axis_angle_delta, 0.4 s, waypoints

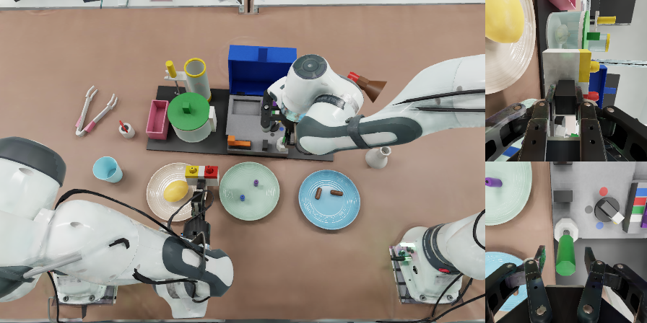R 336 -110 133, 0 0 -100, 100 -8 0, 53. L 166 159 123, 96 0 -27, 27 0 96, 22. Camera -81 26 1034, 34 1 -94, 0 -100 -1

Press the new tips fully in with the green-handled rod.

right position: 0.0 0.0 0.0; gripper: 1.3
left gripper: 0.0
